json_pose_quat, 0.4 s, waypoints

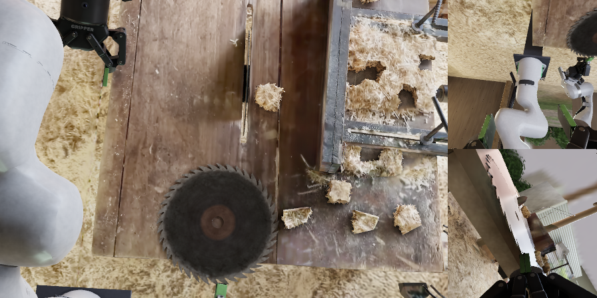R 91 -1 2, 100 -8 0, -2 -26 97, 1. L 418 267 362, -68 19 -71, 1 -96 -27, 87. Camera 66 -9 1215, 28 2 -96, 6 -100 0
{"right": {"position": [0.091, -0.001, 0.002], "rotation": [0.454, 0.577, 0.407, 0.543], "gripper": 0.001}, "left": {"position": [0.418, 0.267, 0.362], "rotation": [0.126, -0.922, -0.057, 0.362], "gripper": 0.087}}

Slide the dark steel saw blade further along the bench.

{"right": {"position": [0.117, 0.002, 0.002], "rotation": [0.451, 0.576, 0.408, 0.546], "gripper": 0.000}, "left": {"rotation": [0.127, -0.922, -0.057, 0.362]}}
